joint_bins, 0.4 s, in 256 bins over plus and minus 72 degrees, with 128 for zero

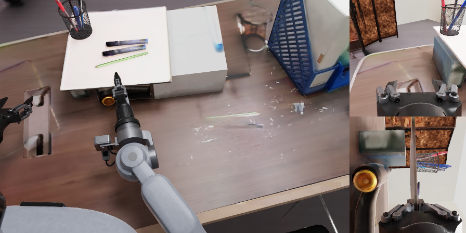R joints -55 76 -9 101 -78 -24 -10, 585 16 130, 96 28 1, -1 -1 100, 6. L joints 15 -10 50 -129 -84 -4 -54, 502 294 125, 88 4 -47, 5 -100 0, 75. Camera -2 -199 861, 52 4 -85, 3 -100 -3

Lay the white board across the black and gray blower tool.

128 128 128 126 128 128 129 0 128 128 128 128 128 128 128 213
